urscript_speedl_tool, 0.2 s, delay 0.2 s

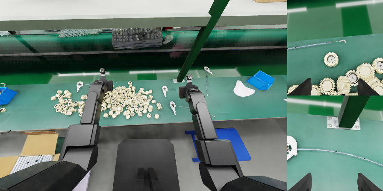R 272 511 347, 8 64 76, 99 -16 2, 50. L -254 525 397, -6 69 72, 100 9 -1, 49. Base. Camera 645, 0 87 50, 100 0 0

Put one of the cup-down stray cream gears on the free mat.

speedl(in_tool([-0.041, -0.094, -0.100, 0.11, -0.18, 0.00]), a=5) # right
rq_move(127) # right
speedl(in_tool([-0.004, -0.009, 0.042, -0.17, -0.38, 0.03]), a=5) # left
rq_move(128) # left
set_base([0.000, 0.000, 0.00])
